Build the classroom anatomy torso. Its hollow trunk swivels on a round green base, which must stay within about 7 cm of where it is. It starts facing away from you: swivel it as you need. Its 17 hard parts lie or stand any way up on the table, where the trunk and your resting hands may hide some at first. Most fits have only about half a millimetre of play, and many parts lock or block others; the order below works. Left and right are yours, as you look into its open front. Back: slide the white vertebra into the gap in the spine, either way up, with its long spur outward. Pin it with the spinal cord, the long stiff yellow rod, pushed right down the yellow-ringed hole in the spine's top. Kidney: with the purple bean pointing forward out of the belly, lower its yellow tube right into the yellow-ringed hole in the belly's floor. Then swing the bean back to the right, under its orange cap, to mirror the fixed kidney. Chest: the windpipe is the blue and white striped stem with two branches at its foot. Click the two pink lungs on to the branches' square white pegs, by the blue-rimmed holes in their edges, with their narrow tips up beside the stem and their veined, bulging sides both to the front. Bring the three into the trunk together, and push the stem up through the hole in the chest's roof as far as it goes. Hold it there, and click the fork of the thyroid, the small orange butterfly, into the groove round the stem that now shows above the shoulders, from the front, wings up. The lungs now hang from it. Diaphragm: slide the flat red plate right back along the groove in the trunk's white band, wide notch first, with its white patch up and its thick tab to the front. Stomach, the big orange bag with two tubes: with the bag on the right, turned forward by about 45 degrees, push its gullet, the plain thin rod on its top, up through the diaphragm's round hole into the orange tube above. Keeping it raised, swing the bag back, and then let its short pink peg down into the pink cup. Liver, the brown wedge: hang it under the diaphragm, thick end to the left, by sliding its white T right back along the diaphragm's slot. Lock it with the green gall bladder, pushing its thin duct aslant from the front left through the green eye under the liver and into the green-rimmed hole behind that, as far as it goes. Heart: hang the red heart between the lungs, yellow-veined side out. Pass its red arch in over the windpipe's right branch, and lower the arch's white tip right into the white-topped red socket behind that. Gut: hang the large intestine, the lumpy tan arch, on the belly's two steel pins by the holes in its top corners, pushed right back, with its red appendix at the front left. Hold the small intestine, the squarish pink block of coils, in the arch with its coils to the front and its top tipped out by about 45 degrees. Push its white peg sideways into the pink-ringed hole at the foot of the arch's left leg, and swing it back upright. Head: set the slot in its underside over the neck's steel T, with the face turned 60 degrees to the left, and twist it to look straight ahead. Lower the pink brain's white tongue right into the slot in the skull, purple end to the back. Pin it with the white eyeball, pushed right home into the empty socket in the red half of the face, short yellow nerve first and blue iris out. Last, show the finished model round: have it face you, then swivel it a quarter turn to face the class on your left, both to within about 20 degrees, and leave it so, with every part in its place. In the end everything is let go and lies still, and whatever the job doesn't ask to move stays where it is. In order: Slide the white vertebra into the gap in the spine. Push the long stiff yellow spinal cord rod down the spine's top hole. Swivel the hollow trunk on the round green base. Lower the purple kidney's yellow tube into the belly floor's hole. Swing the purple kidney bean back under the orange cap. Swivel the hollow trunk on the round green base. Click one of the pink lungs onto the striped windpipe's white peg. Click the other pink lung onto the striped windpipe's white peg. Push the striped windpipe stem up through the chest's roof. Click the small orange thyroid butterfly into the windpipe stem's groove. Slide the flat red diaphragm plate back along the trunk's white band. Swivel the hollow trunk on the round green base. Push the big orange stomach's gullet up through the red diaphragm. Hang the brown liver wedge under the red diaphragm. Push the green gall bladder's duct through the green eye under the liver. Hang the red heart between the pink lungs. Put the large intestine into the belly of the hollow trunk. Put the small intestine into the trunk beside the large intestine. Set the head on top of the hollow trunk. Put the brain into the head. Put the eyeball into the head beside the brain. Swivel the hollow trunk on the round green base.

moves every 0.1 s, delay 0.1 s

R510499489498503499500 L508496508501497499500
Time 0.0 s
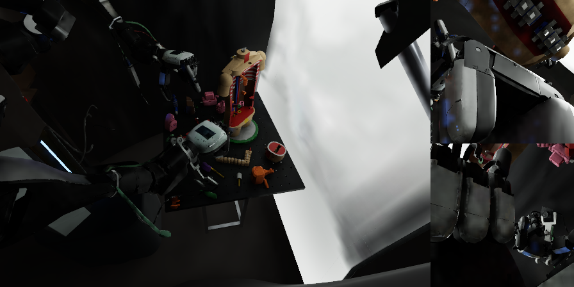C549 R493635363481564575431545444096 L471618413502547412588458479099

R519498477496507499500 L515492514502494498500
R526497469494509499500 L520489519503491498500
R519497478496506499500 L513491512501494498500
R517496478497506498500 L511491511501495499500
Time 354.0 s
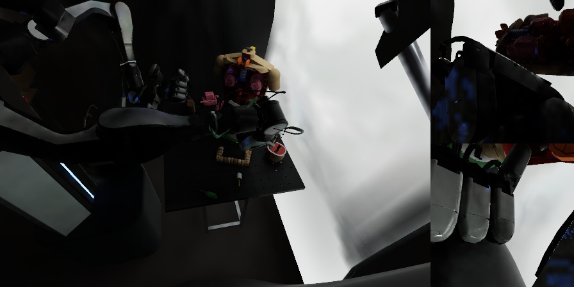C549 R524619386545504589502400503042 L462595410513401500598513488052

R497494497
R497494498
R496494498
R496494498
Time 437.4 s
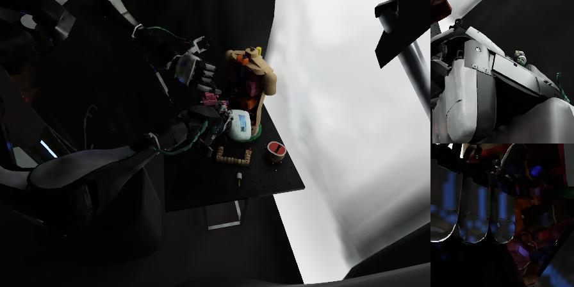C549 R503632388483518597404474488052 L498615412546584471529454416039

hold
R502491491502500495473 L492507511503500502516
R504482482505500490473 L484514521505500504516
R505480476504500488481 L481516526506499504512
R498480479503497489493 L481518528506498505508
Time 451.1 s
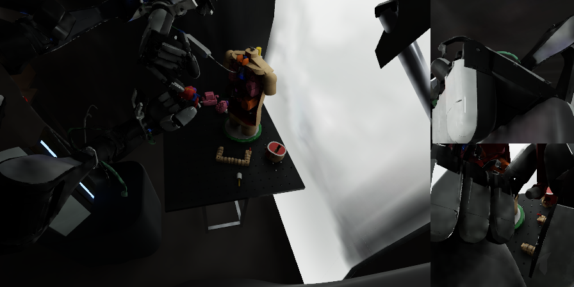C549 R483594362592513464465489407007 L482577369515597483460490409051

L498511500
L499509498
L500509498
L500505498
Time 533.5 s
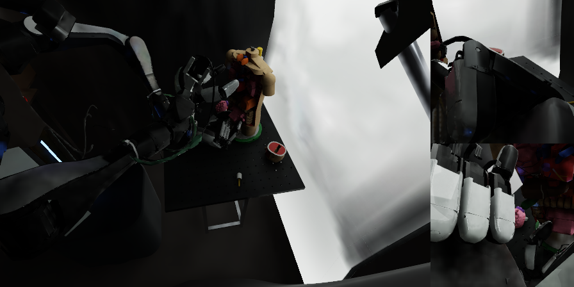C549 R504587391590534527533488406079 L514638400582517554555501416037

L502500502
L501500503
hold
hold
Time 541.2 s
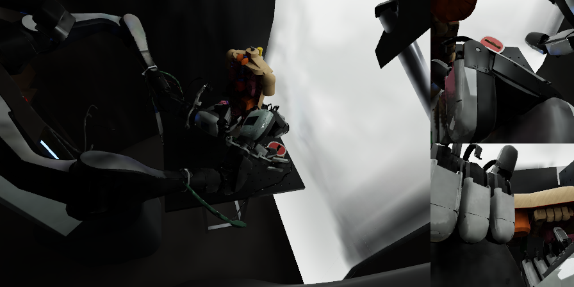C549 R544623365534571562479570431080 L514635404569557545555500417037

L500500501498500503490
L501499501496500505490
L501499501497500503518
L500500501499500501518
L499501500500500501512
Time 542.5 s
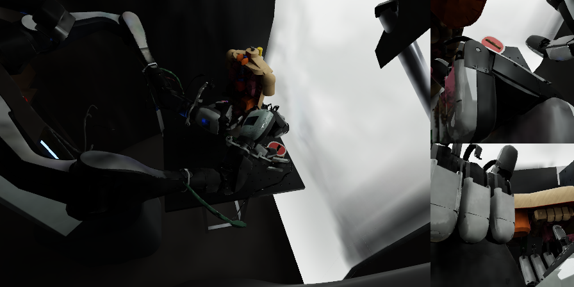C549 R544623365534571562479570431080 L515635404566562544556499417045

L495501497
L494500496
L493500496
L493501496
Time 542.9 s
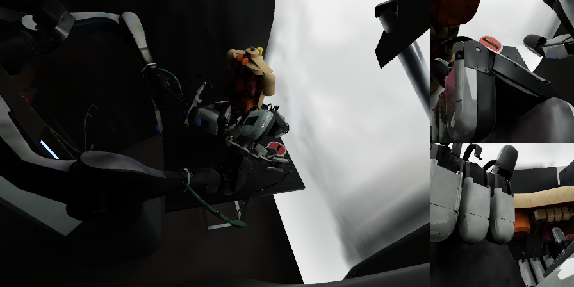C549 R544623365534571562479570431080 L513634403566561543555499417045

L493501495
L490500493
L488498492
L488498491
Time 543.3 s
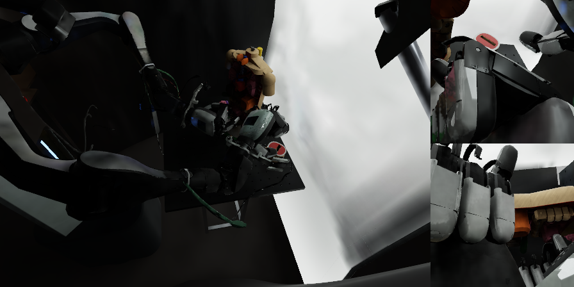C549 R544623365534571562479570431080 L511634402566561544556499417045

L490499493
L492499494
L493499495
L493499495
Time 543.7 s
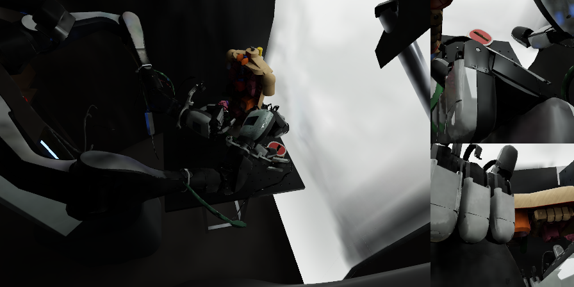C549 R544623365534571562479570431080 L507633399566561544556499417045

L493499495
L494500495
L496501497
L498501498
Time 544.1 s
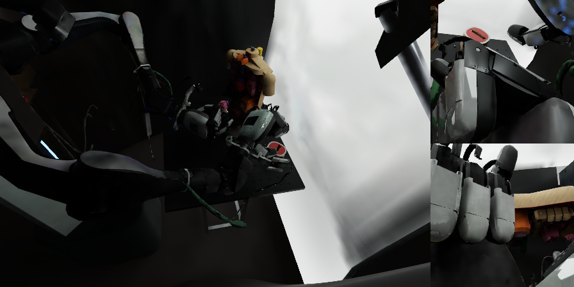C549 R544623365534571562479570431080 L505632398566561544556499417045

hold
hold
R495494496498497496496 L490491507500499497534
R490488493495494493500 L481482514501498493534
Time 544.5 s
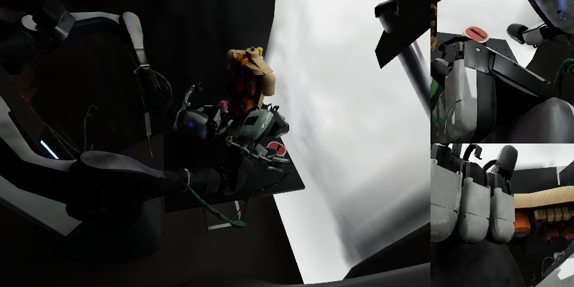C549 R543623366534571562480570431080 L505632398566561544556499417049

R488486492494493491500 L477477518501498492525
R489483489495494490500 L478476521500497492515
R488483491495493490500 L478474522499497491509
R486485493495493491500 L479475521500497492507
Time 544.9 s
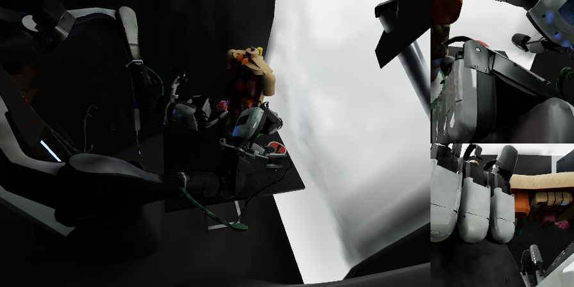C549 R538619364536571561495566425080 L497624403571553546558493419073

R485486495495493491500 L480475522500497492505
R484486497495492490500 L480474523499497491505
R485487498495492491500 L481474523499496491500
R484488499495492491500 L484475525500495492500
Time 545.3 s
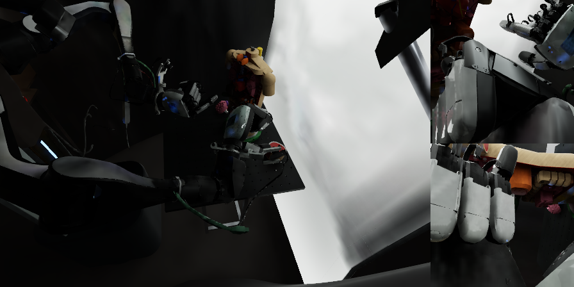C549 R532615364538571559511560421080 L489614411575545548559485421075

R483488499495492491500 L486475527500495491500
R483489500495492491500 L487476528500495491500
R483489500496492491500 L492478531500494491500
R482490501496492491500 L497479533501493491500
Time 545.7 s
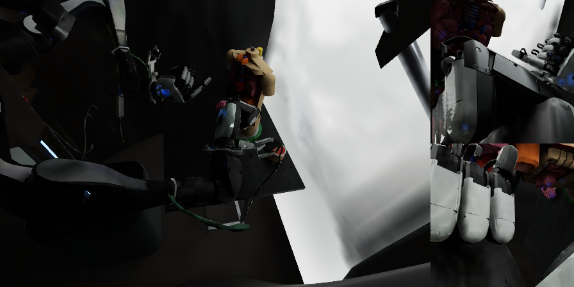C549 R525611364539571559527552419080 L484605420577537552562478425076

R482491501495492491500 L499480534502493490500
R482492501495492491500 L504484535502493491500
R482493501496492491500 L510488538503493492500
R482493501496492491500 L512489538504493493500
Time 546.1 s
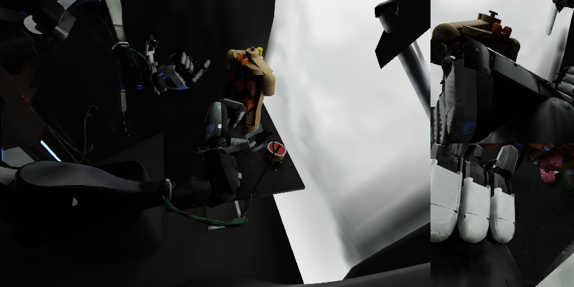C549 R518609366541570559542543420080 L484598432576527559565471430076

R481494502496491492500 L514491537504492494500
R480495502496491491500 L516492536504493494500
R481496502496492491500 L517494534504494495500
R478497502495490490500 L510495522503496497500
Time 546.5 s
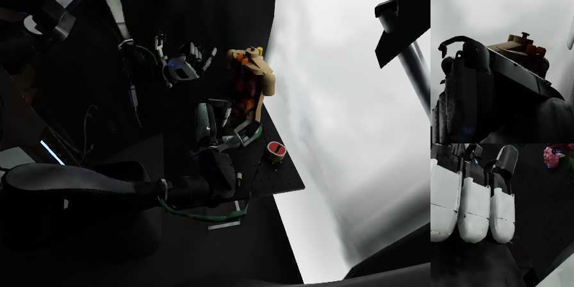C549 R510607367542568560556533424080 L490596445572519566569468434076

R474497503494488488500 L504497509502498499500
R472498502494487488500 L501499501
R472499502494487488500
R474500501494487487500
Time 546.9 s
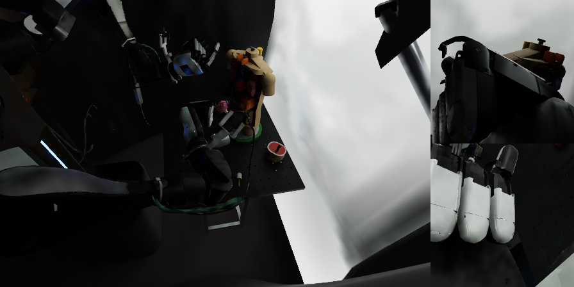C549 R500607369542567561572516433080 L491595450570516569570469436076

R475502501495487487500
R476503500495487487500
R476505500494487488500
R477506499494487488500
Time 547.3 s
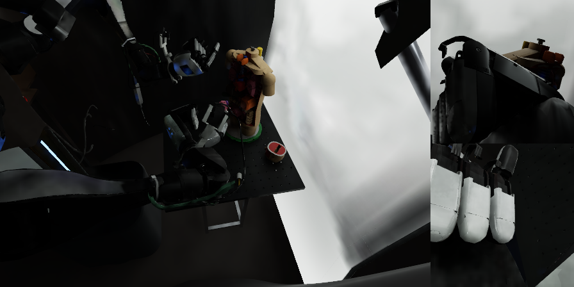C549 R490609369542565564585497447080 L491595450570516569570469436076

R478507498494487487500
R480508497494487487500
R482508496494488487500
R484510496494488487500
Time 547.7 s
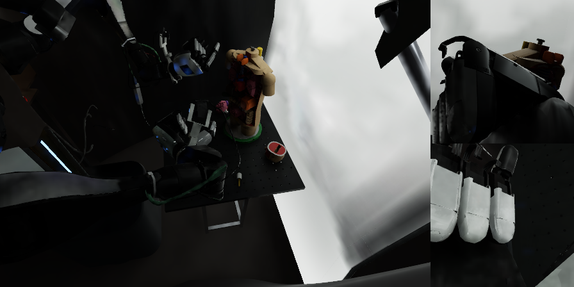C549 R481613369541563565591478464080 L491595450571516569570469436076

R485511495494487487500
R487512495493487487500
R488512496493488487500
R491512495494488487500
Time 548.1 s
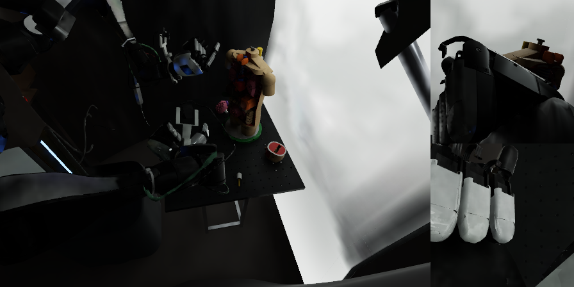C549 R475618366541563566590459483080 L491595450571516569570469436076

R493512494494488486500
R496513494493488486500
R497513494494488487500
R500513494494488487500
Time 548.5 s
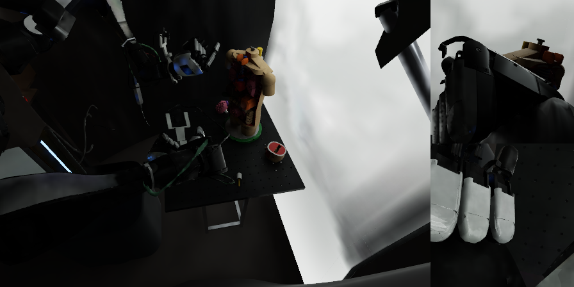C549 R473623363541561567582442502080 L491595450571516569570469436076

R502514494493489486500
R505513494493489486500
R506513494493488486500
R509512493492489486500
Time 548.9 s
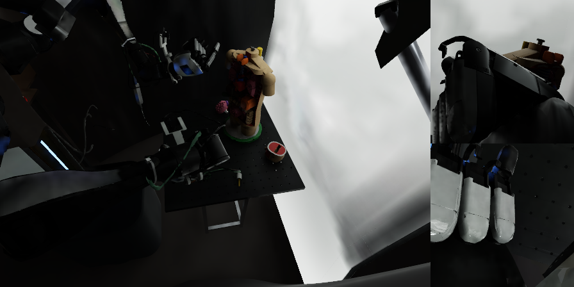C549 R473629360542561568568430521080 L491595450571516569570469436076

R512512493492490486500
R514511494493490485500
R516510494493490485500
R518509494492490485500
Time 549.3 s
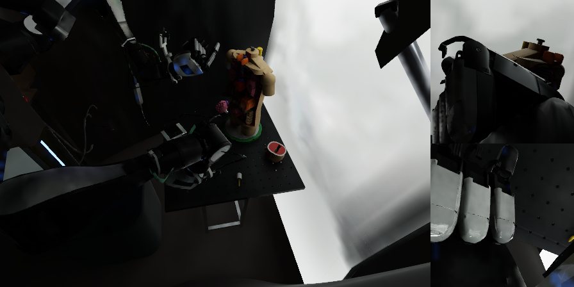C549 R478635356544560567549422538080 L491595450571516569570469436076

R519508495492490486500
R521507496492490486500
R524507496492490485500
R526505497492490485500
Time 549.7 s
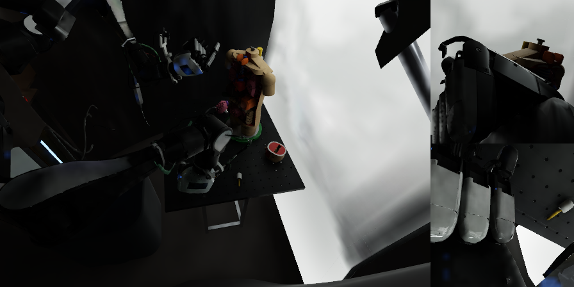C549 R485638353546560566527420553080 L491595450571516569570469436076

R527504498492491485500
R528502499492491485500
R528501499492491485500
R530500500492491485500
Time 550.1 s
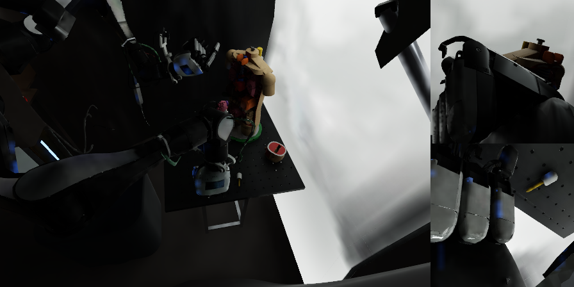C549 R496640351550558564504424565080 L491595450571516569570469436076

R531499501492491485500
R532498503492491485500
R532497504492491485500
R532496505492491485500
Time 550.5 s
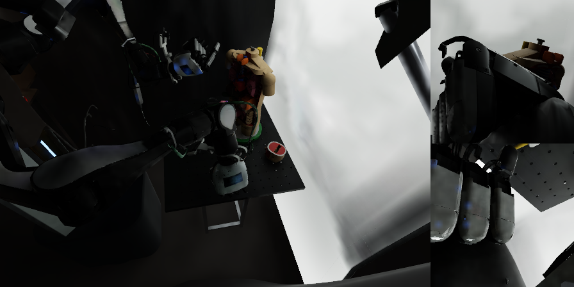C549 R508640350554555564481434573080 L491595450571516569570469436076

R532496506491491486500
R532495508491491486500
R532495510492490485500
R531495512492490485500
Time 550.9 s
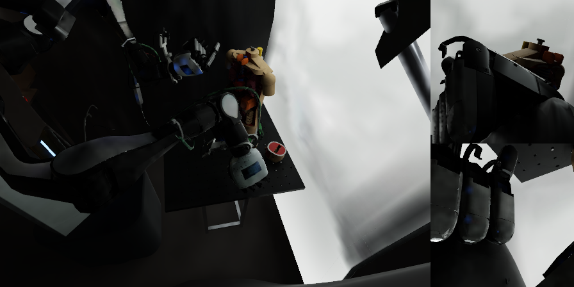C549 R521638352557552564460450577079 L491595450571516569570469436076

R530496513491491486500
R529497516491490486500
R528497519492489486500
R524500520492490488500
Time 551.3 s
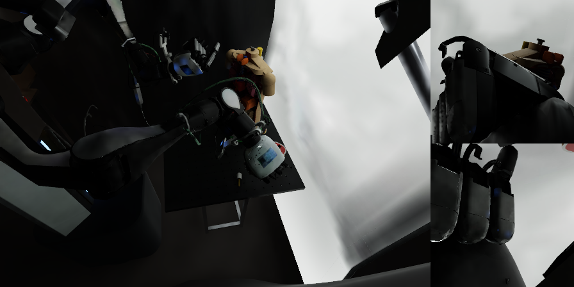C549 R533636356558548565442469575079 L491595450571516569570469436076

R520501517493491491500
R515502516494492493500
R509501510497496495500
R506503508498497496500
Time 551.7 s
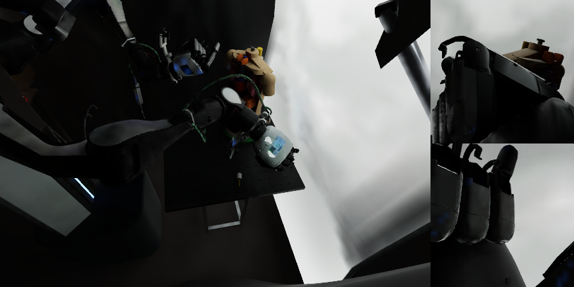C549 R540636362557547567431483570079 L491595450571516569570469436076

R506503507497496497500
R506503507497496497500
R505502508498496497500
R505503507498496497500
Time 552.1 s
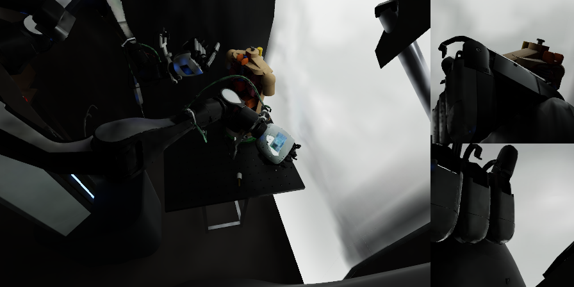C549 R542637364556547568427489567079 L491595450571516569570469436076

R505502506498497497500
R505502506497497497500
R504502505498498498500
R502501504
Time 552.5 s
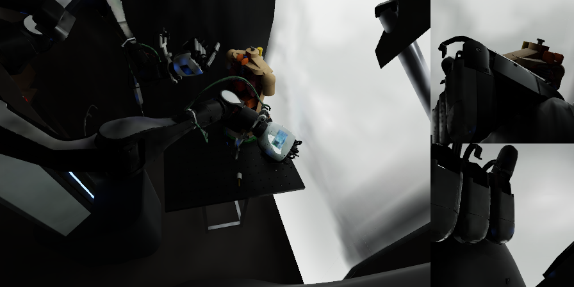C549 R544638366555547569424493565079 L491595450571516569570469436076

hold
hold
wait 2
R506513503500500499515
R510527507499501499515
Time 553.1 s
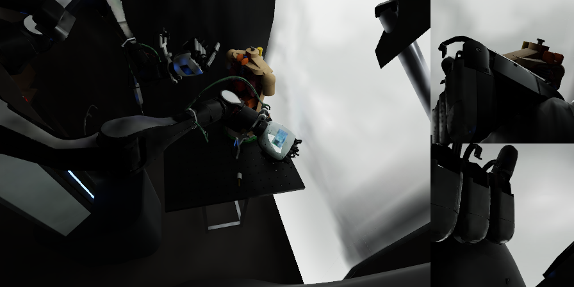C549 R545639367555547569424494564080 L491595450571516569570469436076

R507527507498501500511
R504520511499500501508
R505515511500499500506
R504508508500500500460
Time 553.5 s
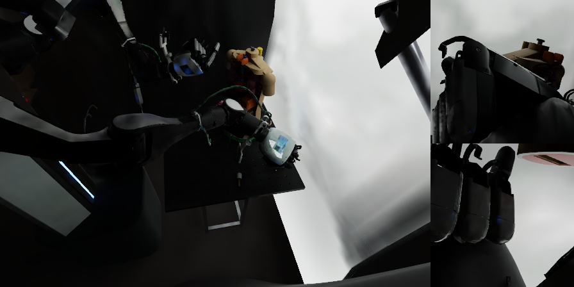C549 R548647369556547568424495565087 L491595450571516569570469436076

R501505503499500500460
R500501501500500500467
R500500499500500500483
R500500499500500500485
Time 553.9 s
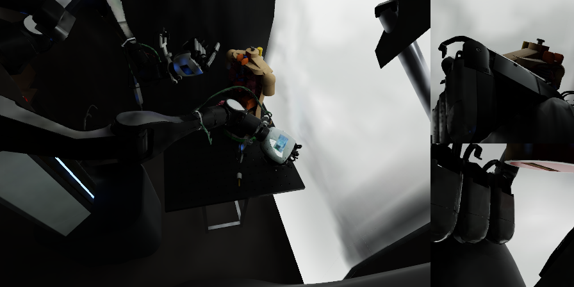C549 R549649371556547568424495565063 L491595450571516569570469436076

R500500499500500500485
R500500499500500500485
R500494499
R500487499
R497478497
R496470492
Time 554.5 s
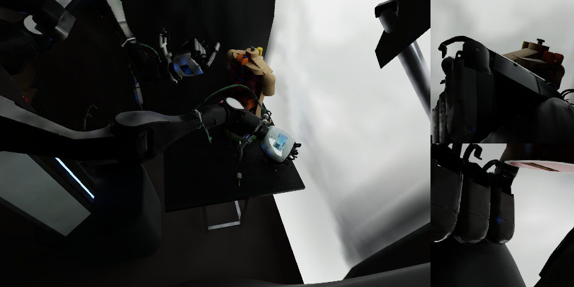C549 R548647371555548569423495564062 L491595450571516569570469436076

R495467489
R495467487
R497479491
R499491495
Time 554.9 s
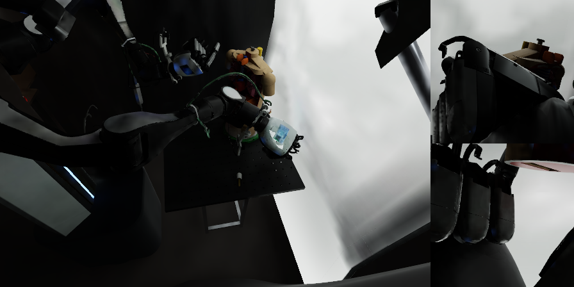C549 R546636368555548569424496564062 L491595450571516569570469436076

R500498498
hold
hold
R506488494502502498490
R513477487503505495490
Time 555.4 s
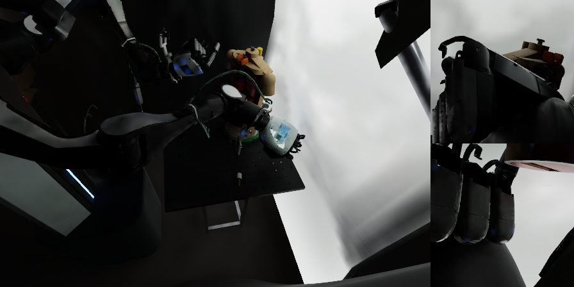C549 R546634367556547569424495565062 L491595450571516569570469436076

R519469481504506494490
R514478485502504496490
R512478484502505496490
R513474483504505494490
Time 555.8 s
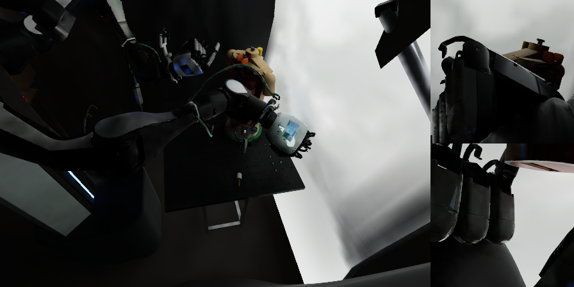C549 R551626363562541567428497569062 L491595450571516569570469436076

R516468481505506493490
R516466478505506493490
R514466477505506494490
R513467477505506494490
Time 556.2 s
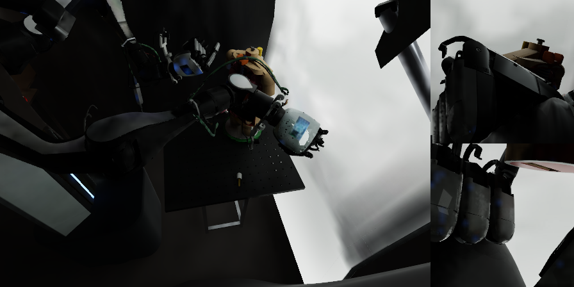C549 R555615357569532565432498573062 L491595450571516569570469436076

R512466477505506494490
R511466478506506494490
R511466478506506494490
R510466477507506494490
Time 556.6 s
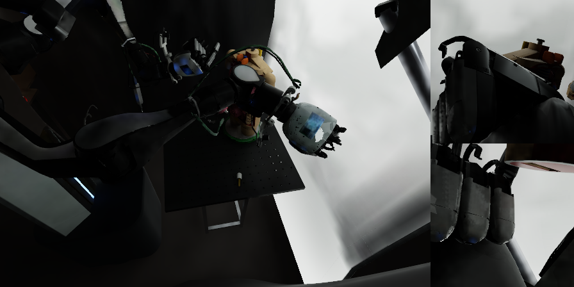C549 R560602349575523562437498578062 L491595450571516569570469436076

R508466477507506494490
R507466475507506494490
R506466475507505494490
R505466476508505494490
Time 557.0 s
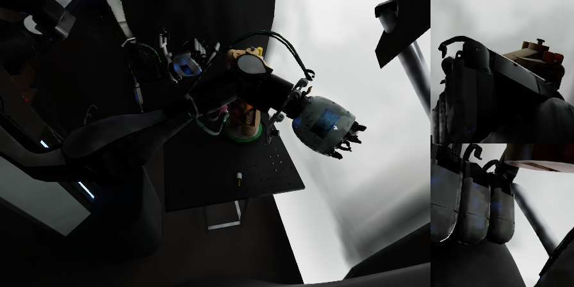C549 R563590341581512558442495582062 L491595450571516569570469436076

R505466476508505494490
R503479484505503496490
R502479485505503496490
R501473482507503495490
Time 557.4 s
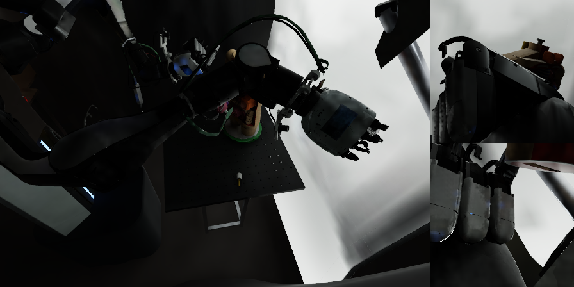C549 R564579334584502554446492584062 L491595450571516569570469436076

R502465479508504494490
R501478485505503496490
R500477490505501496490
R499470491507500495490
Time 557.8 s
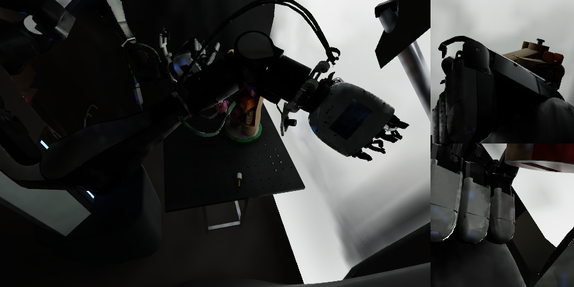C549 R564570329586493551449488585062 L491595450571516569570469436076

R499461488508500493490
R498460493507499492490
R497461498506498492490
R496461502505497492490
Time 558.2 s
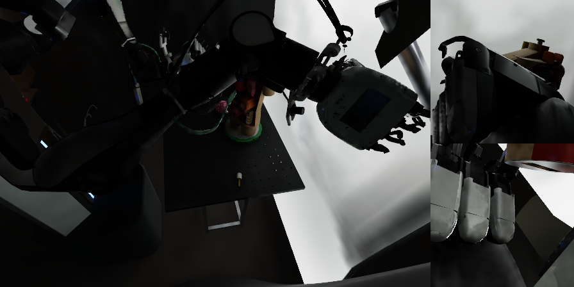C549 R564556326584481550447485584062 L491595450571516569570469436076

R496464511504496493490
R496466520503495494490
R496469524502494495490
R495467530502493494490
